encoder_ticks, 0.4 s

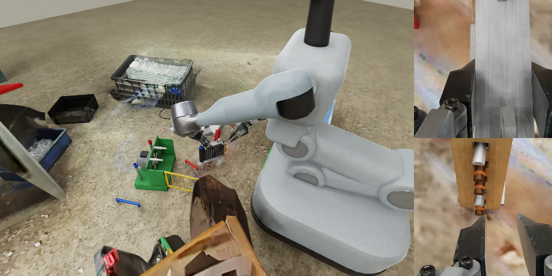R joints -39 31 -64 89 35 17 5, 299 -149 94, 45 63 -64, 85 -52 8, 21. L joints -2 -74 88 -55 -28 -17 50, 373 -28 108, -36 -44 -82, -77 63 0, 29. Camera -36 773 1090, 34 -62 -71, -88 -48 0
1607,2401,1316,3058,2445,2239,2106,21,2020,1201,3054,1417,1731,1859,2621,29

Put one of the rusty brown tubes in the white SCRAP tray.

1588,2411,1319,3056,2461,2257,2129,20,2020,1201,3054,1417,1731,1859,2621,0
